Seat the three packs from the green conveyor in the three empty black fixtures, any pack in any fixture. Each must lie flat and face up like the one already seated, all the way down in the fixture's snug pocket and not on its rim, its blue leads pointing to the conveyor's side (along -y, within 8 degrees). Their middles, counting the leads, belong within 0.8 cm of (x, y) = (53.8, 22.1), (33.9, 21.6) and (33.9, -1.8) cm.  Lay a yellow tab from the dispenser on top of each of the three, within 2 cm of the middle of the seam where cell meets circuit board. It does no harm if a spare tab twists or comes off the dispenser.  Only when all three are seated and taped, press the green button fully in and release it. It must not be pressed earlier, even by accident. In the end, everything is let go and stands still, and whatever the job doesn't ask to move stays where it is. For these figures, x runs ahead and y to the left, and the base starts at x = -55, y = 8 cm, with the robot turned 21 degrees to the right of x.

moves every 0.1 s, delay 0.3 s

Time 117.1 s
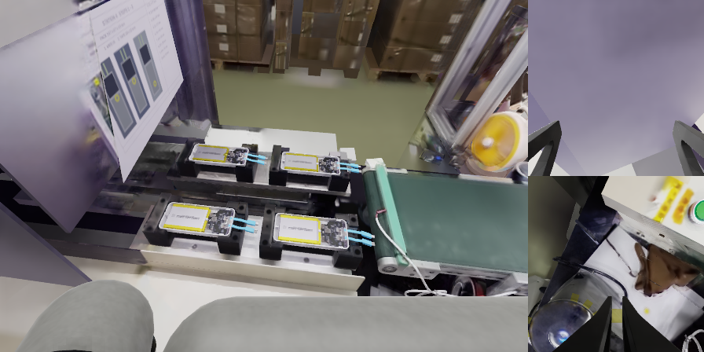C547 R566612268468594489472502596008e603495224 L398541281475532591497594466089e459595214

R461480553502508501500
R453484547501507501500
R448486545502506500500
R441491535501504501500
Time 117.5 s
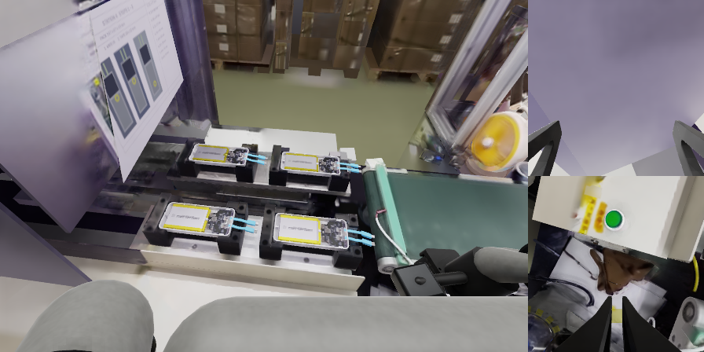C547 R557605287467594493486502599008e609502231 L398541281475532591497594466089e459595214

R438495528501504501500
R437500521500504501500e476522584
R438500521500503501500e465520578
R439498523501502499500
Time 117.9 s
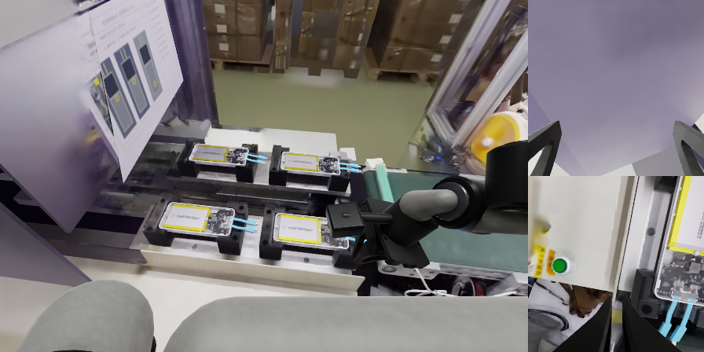C547 R537601304467594499496500600008e613510260 L398541281475532591497594466089e459595214

R437497525501503500500
R437501520499503500500
R437500519500503500500
R438498520500503500500
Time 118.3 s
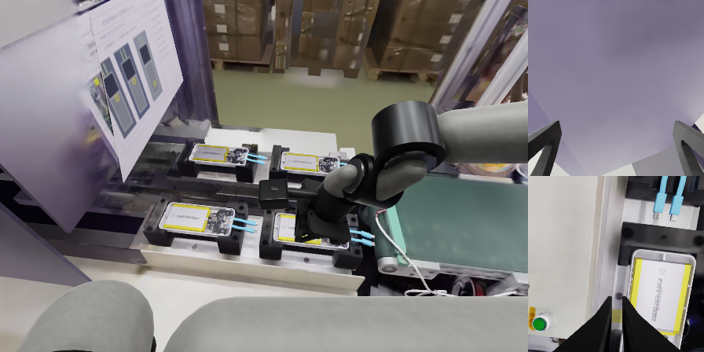C547 R513601315466594501503500600008e601521289 L398541281475532591497594466089e459595214

R438498519500503500500e440515529
R444498518500503500500
R448497516501503500500
R461501513
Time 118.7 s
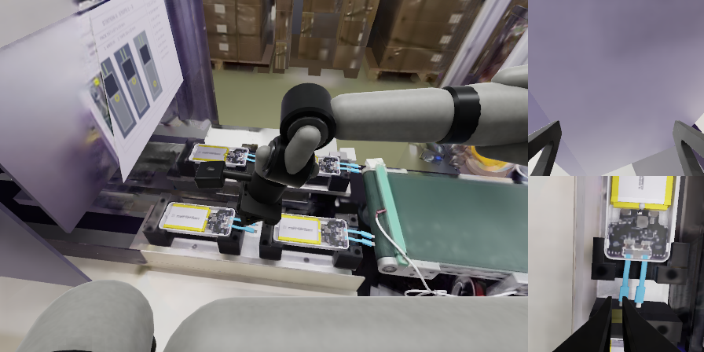C547 R487602325466594502509501600008e578533307 L398541281475532591497594466089e459595214

R473507507500501499500
R486512503
R493515503
R498517499
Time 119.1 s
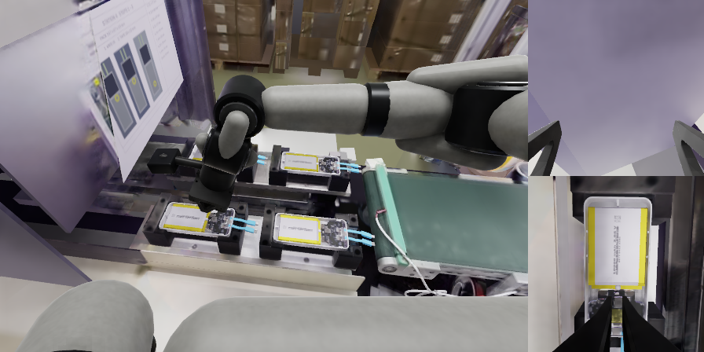C547 R470602330465594504512500599008e562536312 L398541281475532591497594466089e459595214

R500515499
R500508499
R501503499
R501500500500501500514
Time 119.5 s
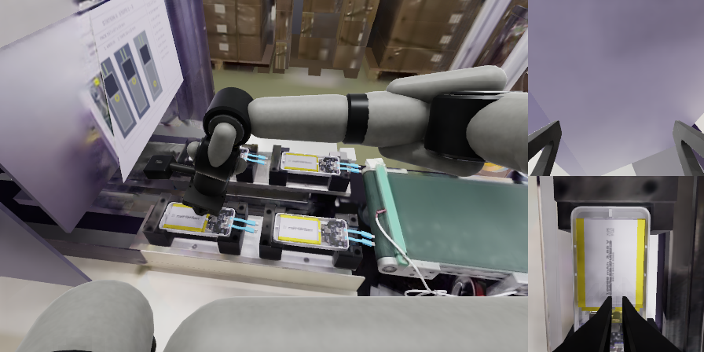C547 R468607332466594504513500599008e558539313 L398541281475532591497594466089e459595214

R500500500500501500514
R501500500500500500510
hold
hold
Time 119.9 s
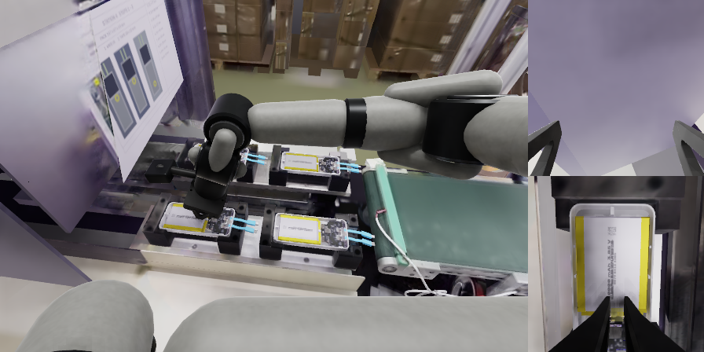C547 R469609331466594504513501599016e558540313 L398541281475532591497594466089e459595214

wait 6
R501490500
R502480499
R513477496
R524478495
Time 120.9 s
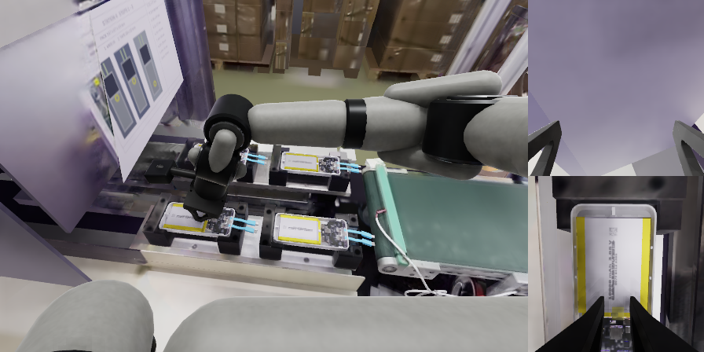C547 R468609331466594504513501599021e559539312 L398541281475532591497594466089e459595214

R542490489
R553496487501501499500
R561500484501500499500e556481480
R565501482e558476473
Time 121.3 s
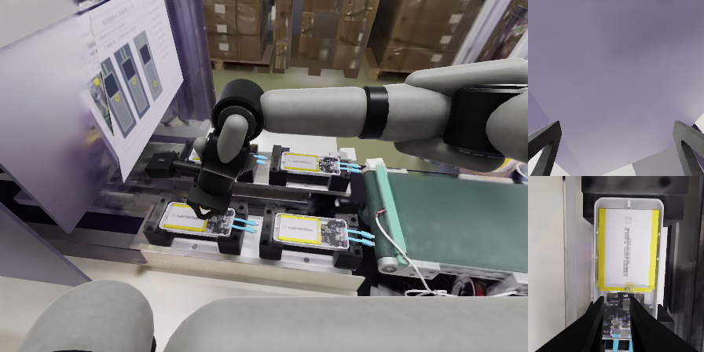C547 R473601327465594503511501599021e565536311 L398541281475532591497594466089e459595214

R565499482500500499500
R564499482
R565500480500500499500
R565499480
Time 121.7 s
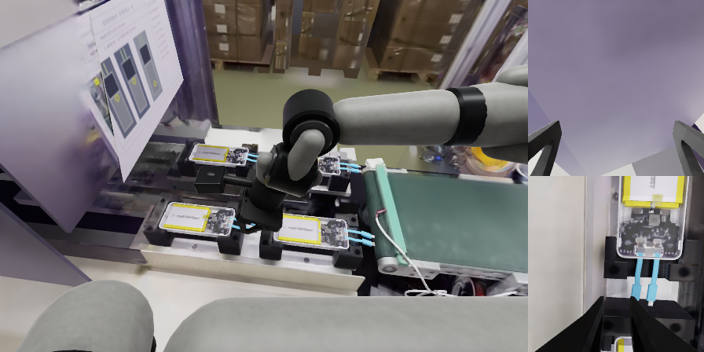C547 R499601318465594503509500600021e589528300 L398541281475532591497594466089e459595214

R565498481500500499500
R565499481e526453422
R564499479501501499500e515455415
R564497480502500499500
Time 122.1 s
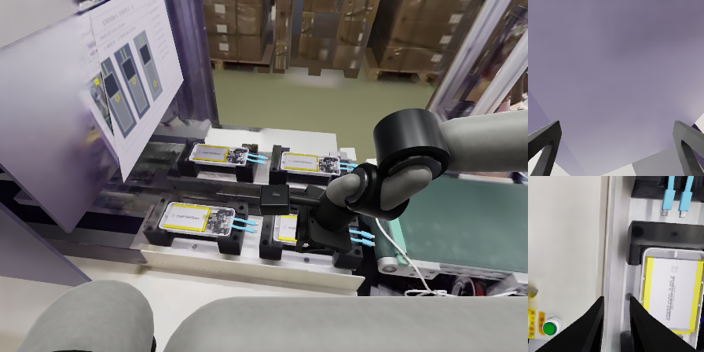C547 R520601309465594501507501600021e605518282 L398541281475532591497594466089e459595214

R560500477503500499500
R555505467501500499500
R547510460500499499500
R545513459501499499500
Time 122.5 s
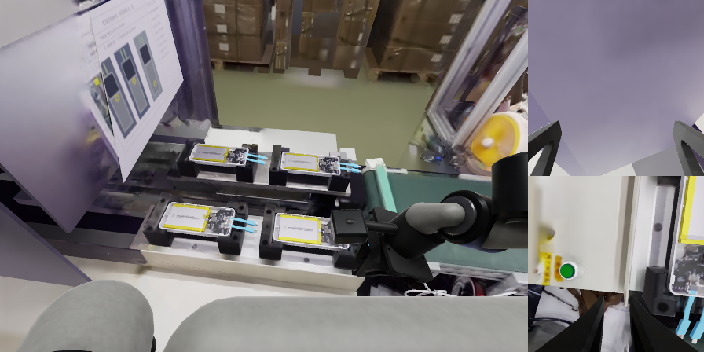C547 R547603297466594500504501600021e610505246 L398541281475532591497594466089e459595214

R540518453501499499500
R534520450501499499500
R529521448500499499500
R529522447499499499500e472485481
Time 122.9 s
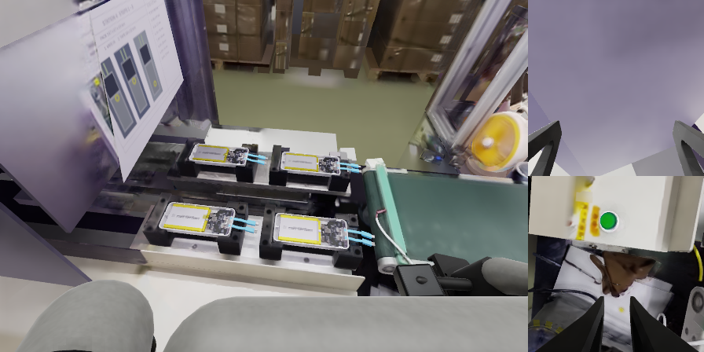C547 R562609278466594499499501600021e603505215 L398541281475532591497594466089e459595214

R524524451e490479505
R520524459499500500500
R513519473
R508515482e516492523
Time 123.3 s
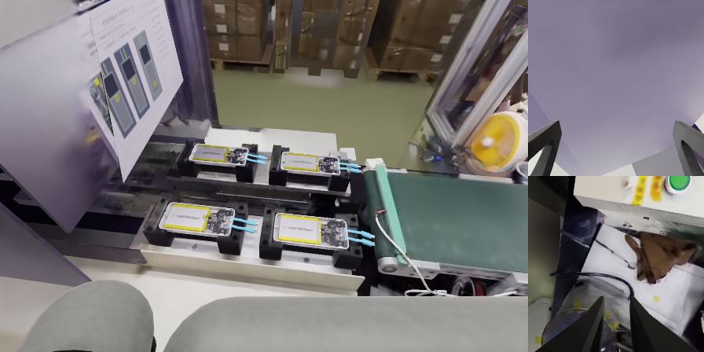C547 R572618258466594499496500600021e593505200 L398541281475532591497594466089e459595214

R504507496e514491522
R503503497
R505500498
R505500499
